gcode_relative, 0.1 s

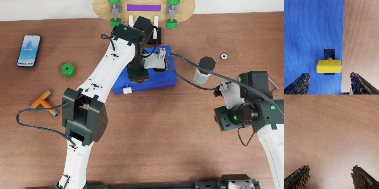R 224 -236 174, 26 8 -96, 28 -96 0, 48. L 407 23 115, 1 -13 -99, -99 -10 0, 48. Camera 23 20 891, 37 0 -93, -3 -100 -1

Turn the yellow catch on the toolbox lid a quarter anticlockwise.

T1 G91 G1 X0.0 Y0.0 Z0.0 A0.0 B0.0 C0.0 S47.5
T2 G91 G1 X0.8 Y-1.0 Z-4.1 A-0.1 B-0.1 C0.0 S47.9
